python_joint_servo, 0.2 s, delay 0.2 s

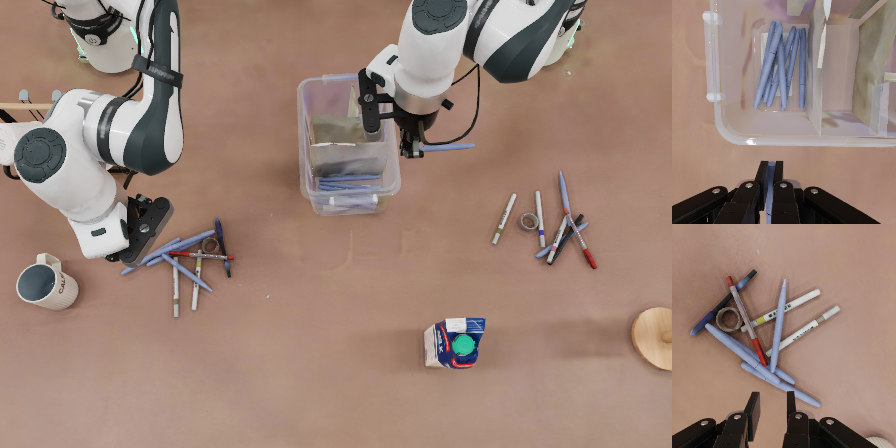R joints -95 -46 105 -116 52 118 -78, 553 -347 145, 1 -1 -100, 90 -44 1, 26. L joints -46 3 2 -127 1 131 42, 391 160 206, 1 -1 -100, -100 -7 0, 8. Camera 860 38 1059, -35 -1 -94, 1 100 -2
right.servo_j([-1.657, -0.795, 1.826, -2.019, 0.901, 2.052, -1.359])
right.gripper.move(0.026)
left.servo_j([-0.801, 0.060, 0.029, -2.223, 0.018, 2.290, 0.731])
left.gripper.move(0.008)

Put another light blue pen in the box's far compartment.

right.servo_j([-2.005, -0.646, 2.025, -2.003, 0.939, 2.019, -2.307])
left.servo_j([-0.863, 0.313, -0.035, -1.927, -0.078, 2.353, 0.677])
left.gripper.move(0.000)
